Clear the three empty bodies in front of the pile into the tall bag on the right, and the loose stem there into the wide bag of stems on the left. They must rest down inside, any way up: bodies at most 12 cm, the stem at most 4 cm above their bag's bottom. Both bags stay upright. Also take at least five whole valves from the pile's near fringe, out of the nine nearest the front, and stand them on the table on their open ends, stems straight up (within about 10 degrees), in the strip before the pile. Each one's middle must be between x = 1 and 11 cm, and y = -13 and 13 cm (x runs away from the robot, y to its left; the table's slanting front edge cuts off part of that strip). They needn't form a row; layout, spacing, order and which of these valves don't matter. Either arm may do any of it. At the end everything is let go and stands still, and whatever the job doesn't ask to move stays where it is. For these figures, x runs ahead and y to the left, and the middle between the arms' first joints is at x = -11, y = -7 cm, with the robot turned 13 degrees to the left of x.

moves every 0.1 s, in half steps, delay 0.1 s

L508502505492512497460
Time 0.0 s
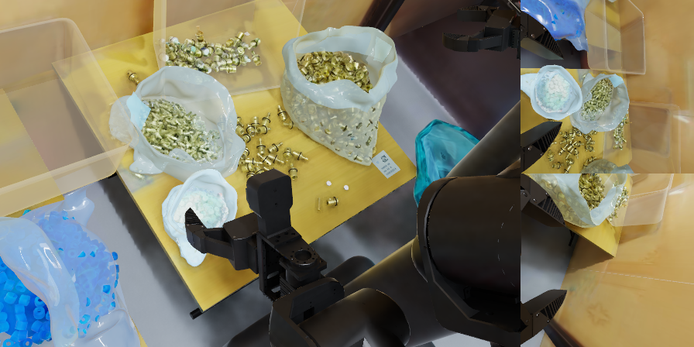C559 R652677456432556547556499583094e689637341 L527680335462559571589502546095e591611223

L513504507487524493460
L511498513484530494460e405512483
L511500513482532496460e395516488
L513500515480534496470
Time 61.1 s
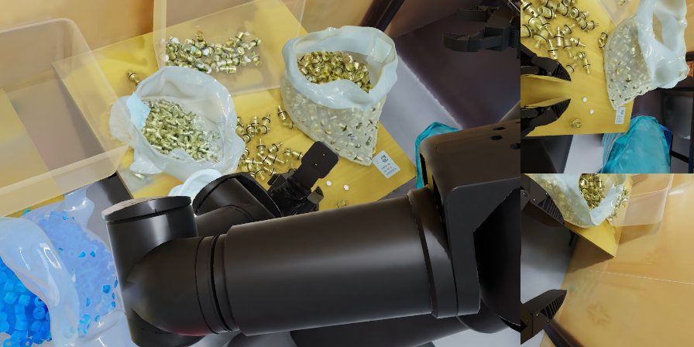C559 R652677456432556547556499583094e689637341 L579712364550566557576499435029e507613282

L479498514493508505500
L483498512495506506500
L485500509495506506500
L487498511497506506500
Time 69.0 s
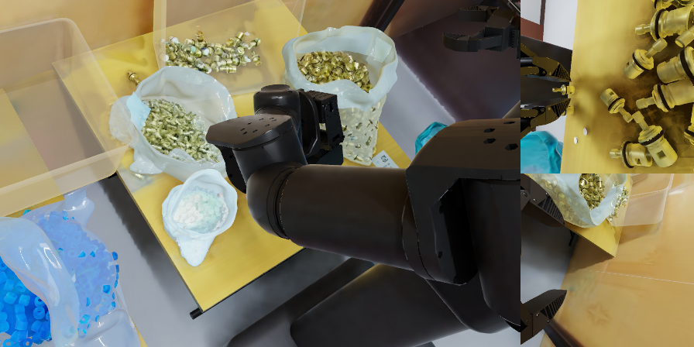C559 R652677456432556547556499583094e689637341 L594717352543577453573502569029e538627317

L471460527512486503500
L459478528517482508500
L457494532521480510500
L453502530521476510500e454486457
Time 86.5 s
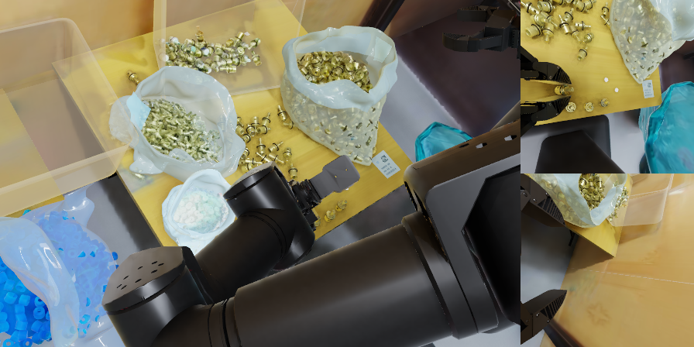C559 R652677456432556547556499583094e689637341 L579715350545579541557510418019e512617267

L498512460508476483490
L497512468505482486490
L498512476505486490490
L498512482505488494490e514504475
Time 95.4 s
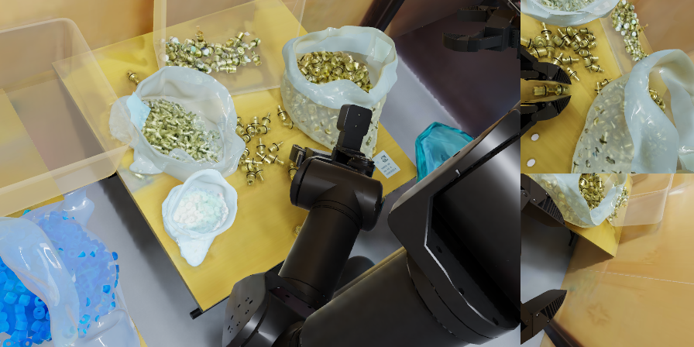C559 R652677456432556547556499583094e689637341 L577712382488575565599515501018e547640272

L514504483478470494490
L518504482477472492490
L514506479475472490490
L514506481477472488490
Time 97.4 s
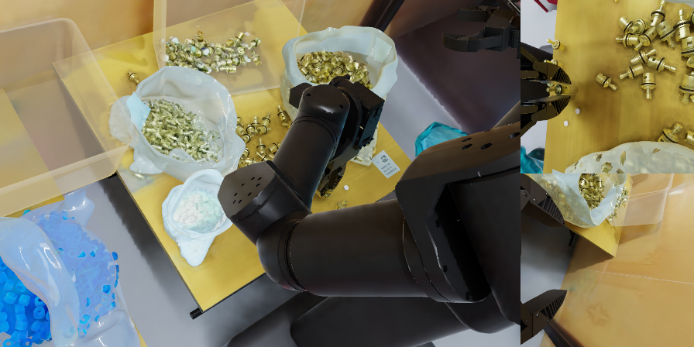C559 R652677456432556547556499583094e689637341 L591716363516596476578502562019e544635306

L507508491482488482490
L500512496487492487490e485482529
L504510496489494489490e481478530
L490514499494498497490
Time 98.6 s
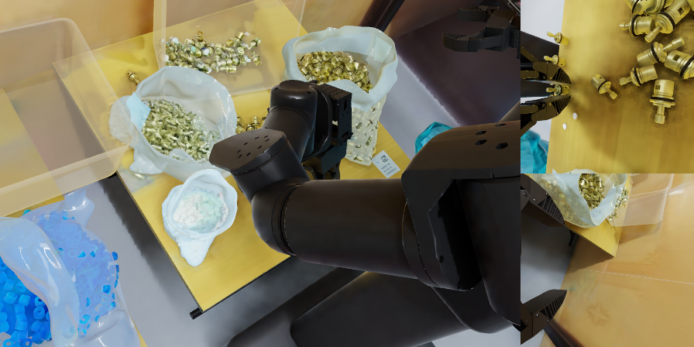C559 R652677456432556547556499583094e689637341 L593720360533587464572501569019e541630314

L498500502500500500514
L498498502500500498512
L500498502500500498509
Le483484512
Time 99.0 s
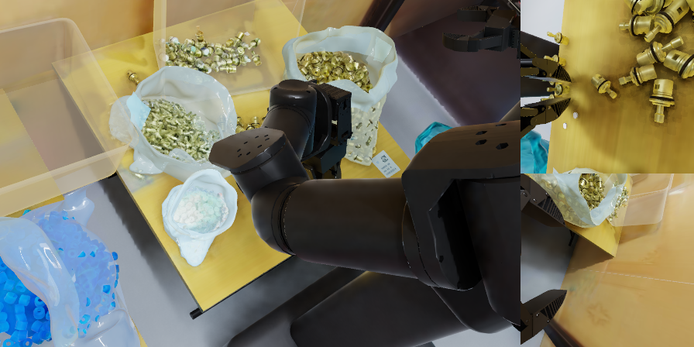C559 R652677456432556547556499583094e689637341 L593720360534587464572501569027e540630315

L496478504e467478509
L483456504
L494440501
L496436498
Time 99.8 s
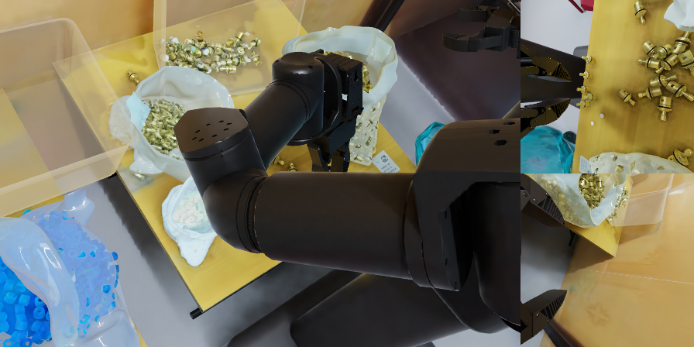C559 R652677456432556547556499583094e689637341 L588698358533587464572501569029e524622311

L501466486
L505490494e485482505
L505498494e489486509
L500500496
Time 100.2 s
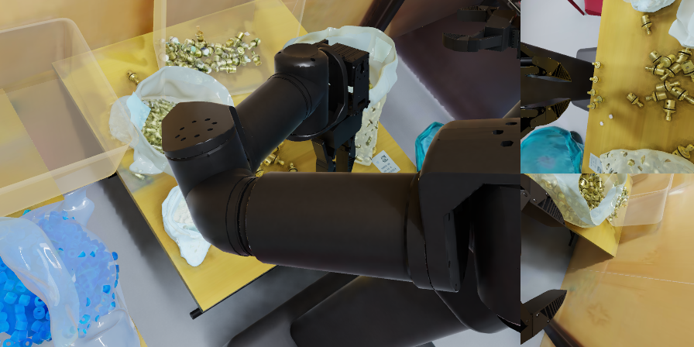C559 R652677456432556547556499583094e689637341 L587691356534587465573500569029e520620309

L505500494
L505500494
L504500496
hold
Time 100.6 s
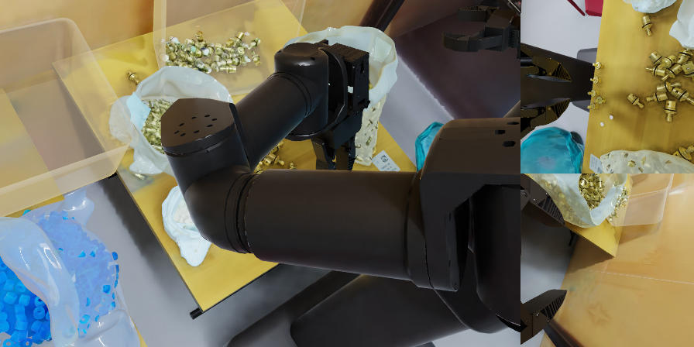C559 R652677456432556547556499583094e689637341 L587691356534587464573500569029e520619309

hold
hold
hold
hold
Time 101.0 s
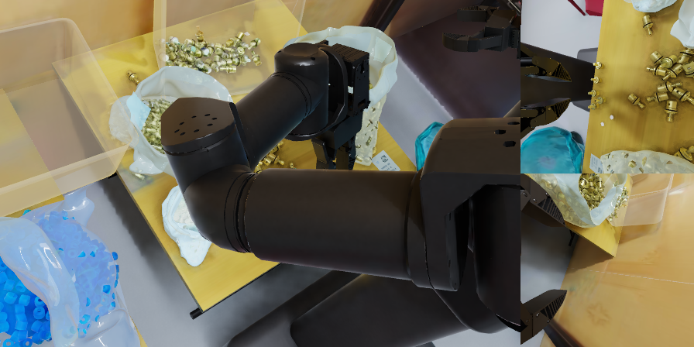C559 R652677456432556547556499583094e689637341 L587691356534587464572500569029e519619309

hold
hold
hold
hold
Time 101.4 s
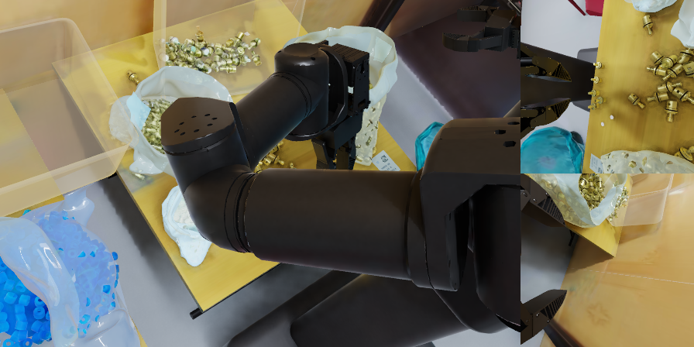C559 R652677456432556547556499583094e689637341 L587691356534587464572500569029e519619309

hold
hold
hold
hold
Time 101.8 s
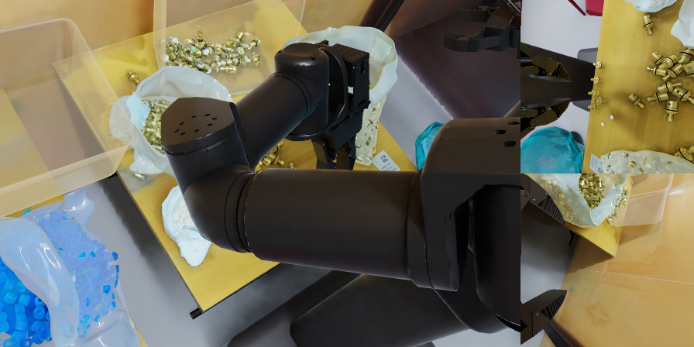C559 R652677456432556547556499583094e689637341 L587691356534587464572500569029e519619309

hold
hold
hold
hold
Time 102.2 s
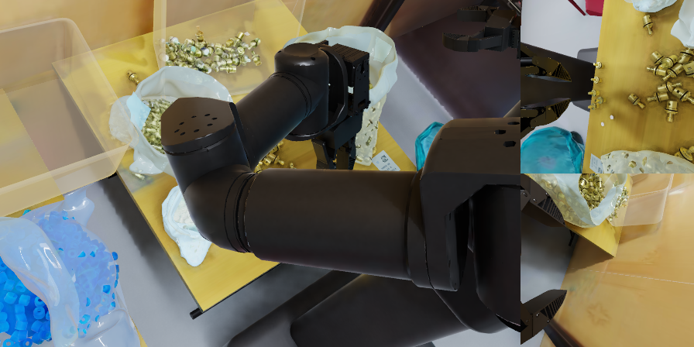C559 R652677456432556547556499583094e689637341 L587691356534587464572500569029e519619309

done
